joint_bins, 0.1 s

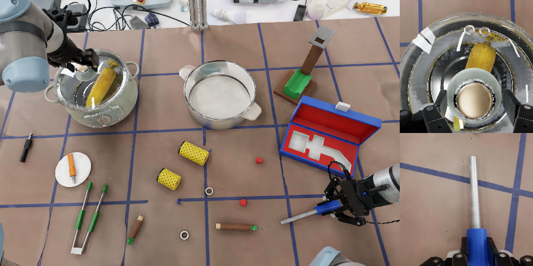R joints 48 -95 147 -116 -73 -151, 273 -340 23, -14 48 -87, 96 27 0, 24. L joints -79 -110 -95 -50 87 12, 685 355 185, 26 0 -97, -2 -100 0, 66. Camera 174 -15 800, 41 3 -91, -2 -100 -5

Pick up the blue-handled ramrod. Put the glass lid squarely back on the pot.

128 128 128 128 128 128 0 126 132 131 120 130 132 191
